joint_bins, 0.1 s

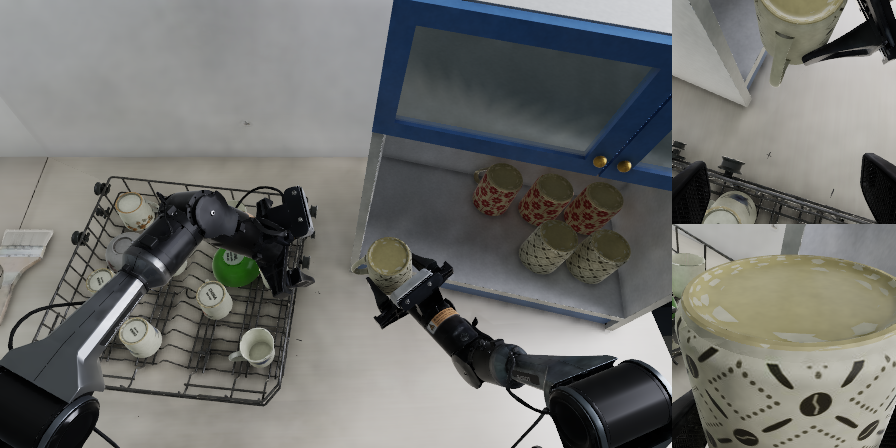R joints 16 96 -19 -16 -54 -7, 345 -156 149, 84 46 -29, 53 -83 20, 81. L joints -27 104 -89 -32 61 63, 334 9 235, 12 -57 -81, -98 -17 -2, 83. Camera 11 -2 871, 52 -7 -85, -6 -100 4

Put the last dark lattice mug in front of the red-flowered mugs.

129 129 127 141 126 127 163 132 126 130 132 129 116 209
